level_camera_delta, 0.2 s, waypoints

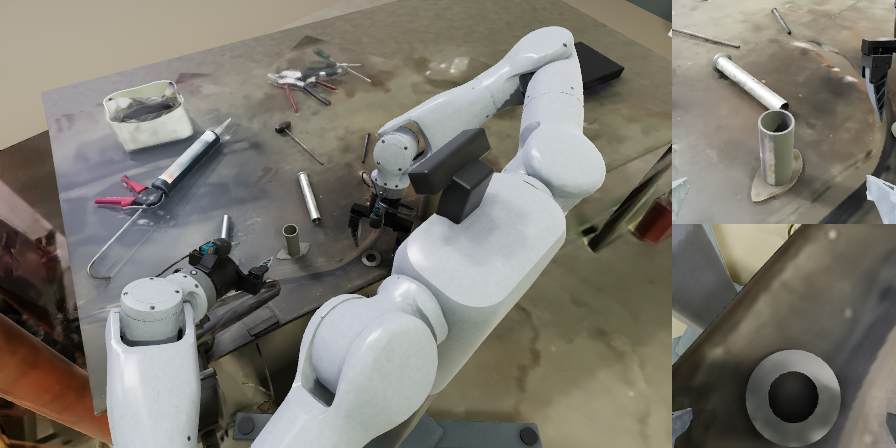R 94 811 547, -15 92 -35, -92 0 39, 81. L -157 673 438, 38 50 78, 90 0 -44, 75. Camera 840, 0 80 61, 100 0 0

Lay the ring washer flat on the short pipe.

R497508497500500500501 L500500500500500500499
